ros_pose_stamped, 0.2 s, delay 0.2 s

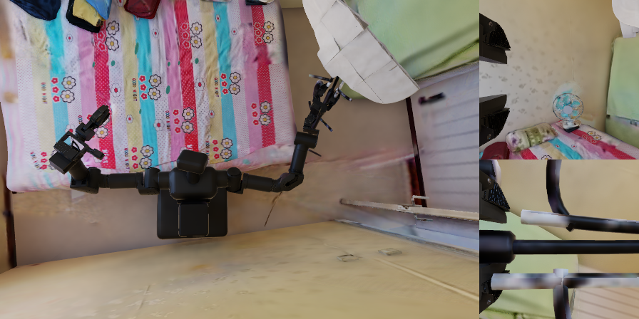R 491 -761 692, 81 -57 13, -58 -75 30, 45. L 316 384 810, 78 -60 -16, -8 15 -98, 39. Camera -25 8 2223, 8 -15 -98, -2 -99 15
right_pose: {position: {x: 0.4908, y: -0.7611, z: 0.6923}, orientation: {x: 0.650, y: -0.101, z: 0.674, w: 0.336}}
right_gripper: {position: 0.0453}
left_pose: {position: {x: 0.3158, y: 0.3843, z: 0.8101}, orientation: {x: -0.313, y: 0.694, z: -0.571, w: 0.307}}
left_gripper: {position: 0.0394}

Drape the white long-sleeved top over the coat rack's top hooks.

right_pose: {position: {x: 0.4348, y: -0.8039, z: 0.6947}, orientation: {x: 0.641, y: -0.122, z: 0.686, w: 0.322}}
right_gripper: {position: 0.0000}
left_pose: {position: {x: 0.3159, y: 0.3841, z: 0.8102}, orientation: {x: -0.313, y: 0.695, z: -0.570, w: 0.307}}
left_gripper: {position: 0.0398}
